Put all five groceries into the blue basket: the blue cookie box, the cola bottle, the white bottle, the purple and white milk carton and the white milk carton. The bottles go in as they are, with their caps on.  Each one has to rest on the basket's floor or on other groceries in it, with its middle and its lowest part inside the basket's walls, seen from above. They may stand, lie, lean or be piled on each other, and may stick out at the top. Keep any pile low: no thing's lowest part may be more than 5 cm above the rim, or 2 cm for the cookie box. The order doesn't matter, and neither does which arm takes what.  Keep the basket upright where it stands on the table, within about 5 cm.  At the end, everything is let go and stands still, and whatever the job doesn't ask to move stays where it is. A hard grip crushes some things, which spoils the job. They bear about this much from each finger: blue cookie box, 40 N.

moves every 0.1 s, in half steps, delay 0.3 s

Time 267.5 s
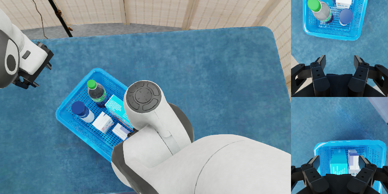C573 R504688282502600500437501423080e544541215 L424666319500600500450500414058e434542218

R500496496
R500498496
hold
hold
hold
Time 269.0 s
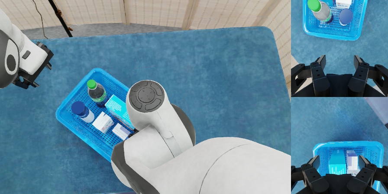C573 R505688281501600499437500422080e545541214 L424666319500600500450500414058e434542218

hold
hold
hold
hold
hold
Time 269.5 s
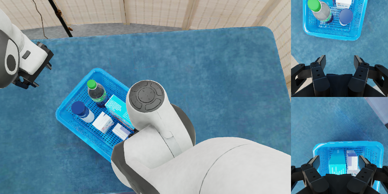C573 R505688281501600499437500422080e545541214 L424666319500600500450500414058e434542218

done
